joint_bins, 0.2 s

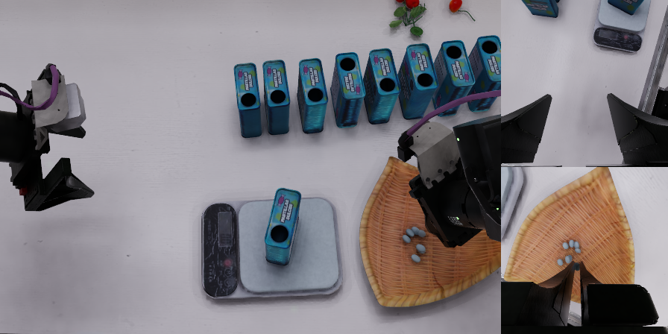R joints 18 77 45 -33 -10 -16, 252 -201 72, 35 30 -89, 61 -80 -3, 8. L joints 13 88 78 -78 50 87, 286 266 194, 20 -73 -65, -96 -27 1, 86. Camera 1 13 855, 39 5 -92, 4 -100 -4

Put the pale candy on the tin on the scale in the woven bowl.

128 132 122 134 127 128 11 128 128 128 128 128 128 250
